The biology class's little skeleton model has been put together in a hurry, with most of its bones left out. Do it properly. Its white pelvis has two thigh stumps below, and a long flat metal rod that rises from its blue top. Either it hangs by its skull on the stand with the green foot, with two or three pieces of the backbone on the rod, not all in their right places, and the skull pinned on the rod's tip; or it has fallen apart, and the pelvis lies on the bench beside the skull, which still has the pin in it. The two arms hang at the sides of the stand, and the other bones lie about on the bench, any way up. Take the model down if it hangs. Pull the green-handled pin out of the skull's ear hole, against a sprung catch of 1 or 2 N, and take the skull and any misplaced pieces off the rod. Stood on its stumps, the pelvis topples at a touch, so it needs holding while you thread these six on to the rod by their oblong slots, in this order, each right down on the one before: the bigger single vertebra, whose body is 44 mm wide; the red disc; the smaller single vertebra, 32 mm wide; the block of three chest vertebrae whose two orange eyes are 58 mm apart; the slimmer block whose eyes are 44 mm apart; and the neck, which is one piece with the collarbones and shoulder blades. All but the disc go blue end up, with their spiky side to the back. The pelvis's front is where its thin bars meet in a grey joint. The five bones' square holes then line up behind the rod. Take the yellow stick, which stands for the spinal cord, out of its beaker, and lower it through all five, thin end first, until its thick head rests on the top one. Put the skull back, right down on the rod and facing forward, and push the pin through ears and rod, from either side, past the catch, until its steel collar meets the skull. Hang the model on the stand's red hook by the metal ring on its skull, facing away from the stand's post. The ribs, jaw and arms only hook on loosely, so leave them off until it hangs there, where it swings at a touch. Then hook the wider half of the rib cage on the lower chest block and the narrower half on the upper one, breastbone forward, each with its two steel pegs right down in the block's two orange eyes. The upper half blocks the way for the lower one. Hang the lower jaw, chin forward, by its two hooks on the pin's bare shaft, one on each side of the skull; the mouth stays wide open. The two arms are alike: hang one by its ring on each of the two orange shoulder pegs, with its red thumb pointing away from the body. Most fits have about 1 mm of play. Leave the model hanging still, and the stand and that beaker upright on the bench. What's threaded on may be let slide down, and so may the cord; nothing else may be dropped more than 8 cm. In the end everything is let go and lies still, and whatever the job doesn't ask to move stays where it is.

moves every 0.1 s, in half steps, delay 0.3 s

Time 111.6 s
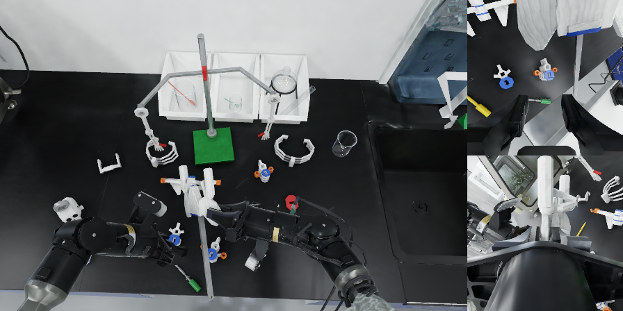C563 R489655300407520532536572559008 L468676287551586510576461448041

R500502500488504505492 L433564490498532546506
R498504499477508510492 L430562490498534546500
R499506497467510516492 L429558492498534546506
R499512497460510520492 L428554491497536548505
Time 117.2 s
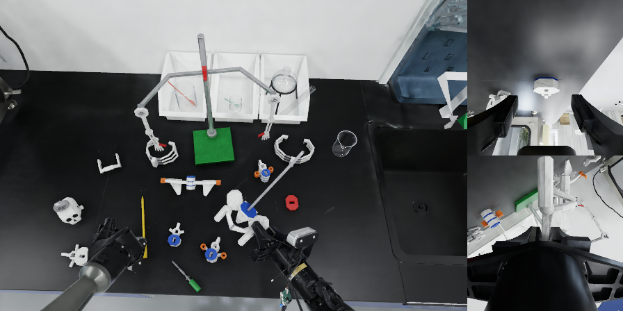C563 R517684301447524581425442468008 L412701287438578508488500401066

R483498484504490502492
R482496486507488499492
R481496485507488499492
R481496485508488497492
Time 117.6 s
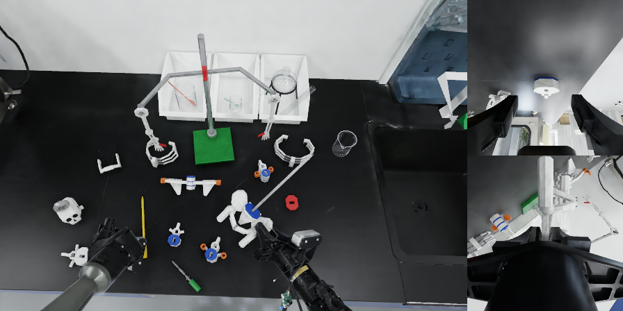C563 R518686301449526582427437474008 L412701287438578508488500401066

R483496489508490497492
R485500490505492498492
R491502495504494497492
R495506497
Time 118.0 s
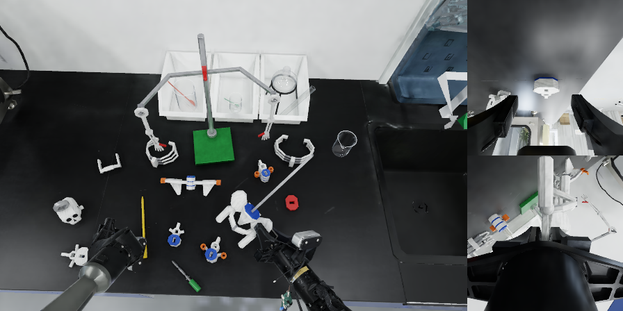C563 R518685300448524582428436473008 L412701287438578508488500401066

R498506499
hold
hold
hold
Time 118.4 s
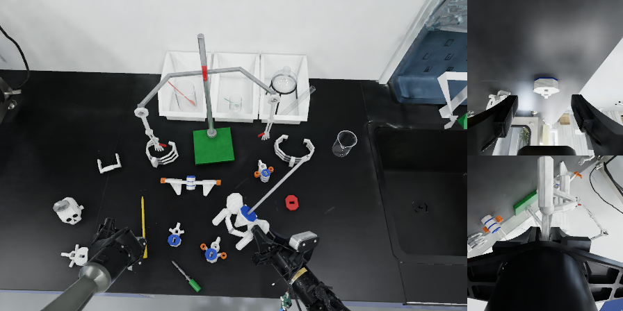C563 R516685299445523580429437469008 L412701287438578508488500401066

hold
L484514501499500502500
L472526501496498503500
L468532501
L477528501
L482524500
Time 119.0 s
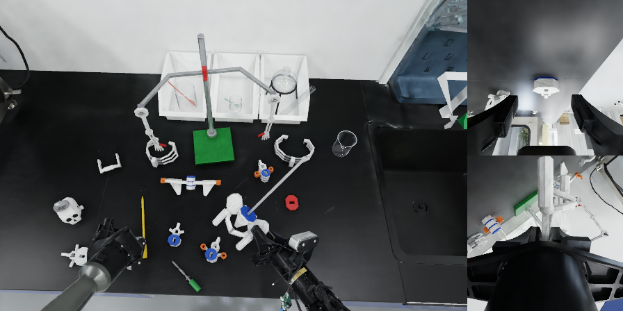C563 R516685299445523580428438469008 L411702287437577507489500401066

L487524500
L487524500
L489522499
L489520499
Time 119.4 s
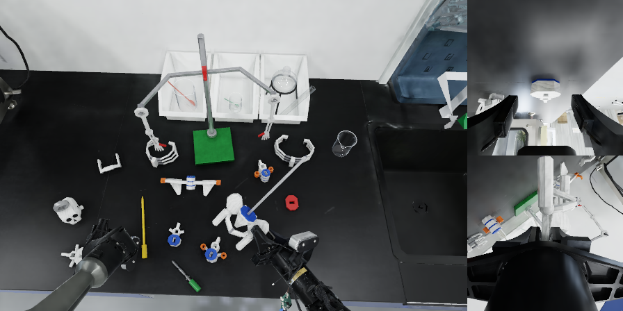C563 R516685299445523580428438469008 L406705288436577505491499400066

L493514496
L493514496
L492516498
L495514497
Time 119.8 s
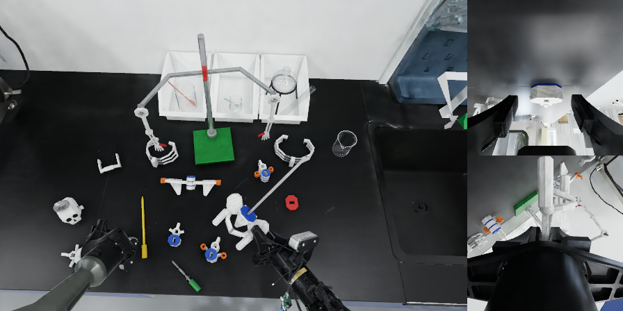C563 R516685299445523580428438469008 L404708288436577506490499400066

L497510496
L500508496
L500506496500500500460
L500506496498500499460
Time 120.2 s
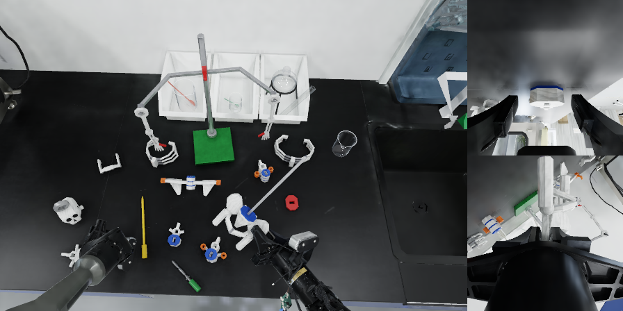C563 R516685299445523580428438469008 L403709288436577506490499400066

L503506495498500499460
L502506496498502499460
L502506496498500499460
L502504496498500499460
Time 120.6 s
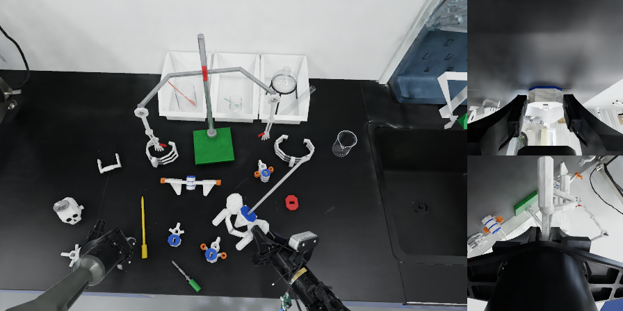C563 R516685299445523580428438469008 L402710288436577506491499400043

L502504496
L502504496
L502504496
L502504496
L502504496
L502504496
L502504496
L501504498
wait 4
L501480498
L501460498
L516432504507500495490
L531404514518500491490
L552386530531500485490
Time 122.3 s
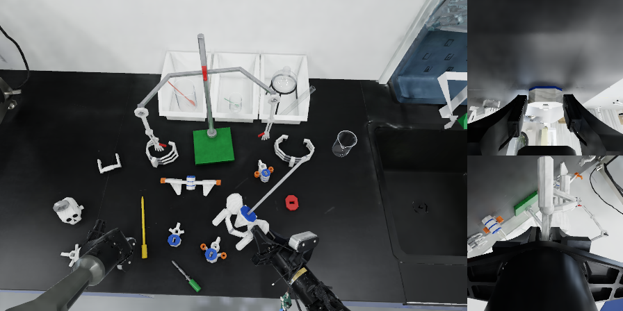C563 R516685299445523580428438469008 L403709288436577505490498401043

L568382538539500478490
L575386537543500470490
L579390535542500468490
L583394532543502466490
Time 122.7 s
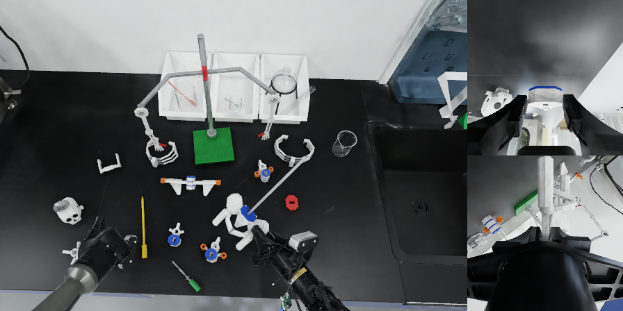C563 R516685299445523580428438469008 L409699289442581511489506401043

L585394531542504463490
L586394530543504462490
L588392530544504460490
L591390530543506457490
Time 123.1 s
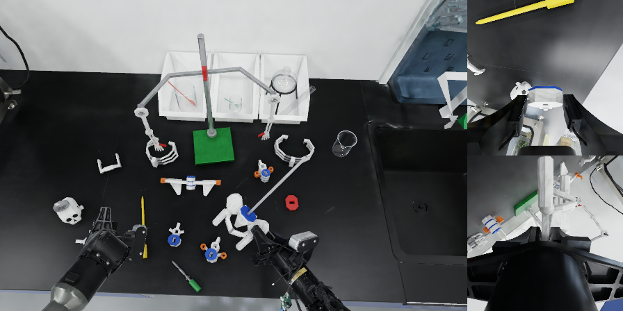C563 R516685299445523580428438469008 L421686292457586526491525404043

L593388529544508455490
L595384530545508454490
L597380531546508452490
L600378533545510449490
